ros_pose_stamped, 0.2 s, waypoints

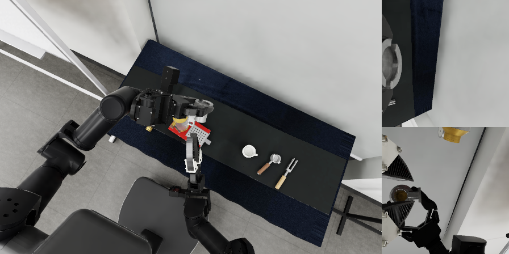R 432 -1 298, 73 48 49, -56 1 83, 36. L 551 2 389, 59 -53 -61, -22 -83 51, 68. Camera 273 -83 1174, 22 12 -97, 45 -89 -1
right_pose: {position: {x: 0.4321, y: -0.0014, z: 0.2975}, orientation: {x: 0.164, y: 0.478, z: 0.682, w: 0.528}}
right_gripper: {position: 0.0360}
left_pose: {position: {x: 0.5508, y: 0.0025, z: 0.3894}, orientation: {x: 0.898, y: -0.018, z: 0.332, w: 0.289}}
left_gripper: {position: 0.0680}

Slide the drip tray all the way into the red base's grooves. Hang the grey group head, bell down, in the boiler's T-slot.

right_pose: {position: {x: 0.4387, y: -0.0019, z: 0.3058}, orientation: {x: 0.139, y: 0.489, z: 0.681, w: 0.528}}
left_pose: {position: {x: 0.5508, y: 0.0027, z: 0.3894}, orientation: {x: 0.898, y: -0.018, z: 0.332, w: 0.289}}
left_gripper: {position: 0.0272}
